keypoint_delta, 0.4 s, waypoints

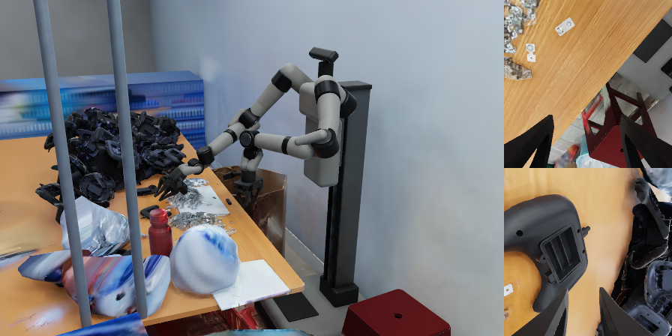R -371 760 1748, -67 65 -36, -56 -76 -33, 25. L -12 740 1648, 1 100 0, 57 0 82, 55. Camera 832, 0 34 94, 100 0 0

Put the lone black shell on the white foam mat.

R502534498502501497501501498 L462522509473499495526499510
